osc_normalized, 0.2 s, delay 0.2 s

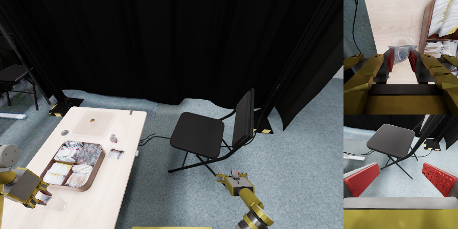R 430 -291 58, 71 -1 -70, 2 -100 4, 83. L 278 544 132, 0 1 -100, 99 -13 -1, 28. Base. Camera 60 -2 890, 69 0 -73, 0 -100 0

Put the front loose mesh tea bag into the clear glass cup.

[0.000, 0.000, 0.000, 0.000, 0.000, 0.000, -1.00, 0.008, -0.012, -0.100, 0.003, 0.004, -0.006, 0.41, 0.000, 0.000, 0.000]
